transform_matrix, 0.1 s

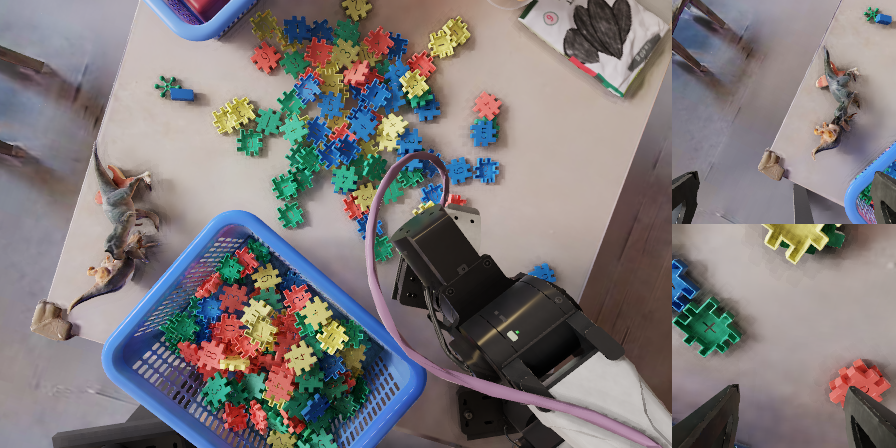R 233 -170 61, -2 -1 -100, -32 -95 1, 53. L 270 352 314, 48 1 -88, -1 -100 -1, 90. Camera 350 -29 550, -7 -5 -100, -12 -99 6
right matrix: 0.948 -0.317 -0.017 0.233 -0.317 -0.948 -0.007 -0.170 -0.013 0.012 -1.000 0.061; gripper: 0.053
left matrix: 0.879 -0.006 0.476 0.270 -0.011 -1.000 0.008 0.352 0.476 -0.012 -0.879 0.314; gripper: 0.090

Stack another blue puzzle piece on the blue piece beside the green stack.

right matrix: 0.991 0.136 -0.010 0.262 0.136 -0.991 -0.014 -0.142 -0.012 0.012 -1.000 0.063; gripper: 0.054
left matrix: 0.879 -0.007 0.476 0.271 -0.011 -1.000 0.007 0.352 0.476 -0.012 -0.879 0.314
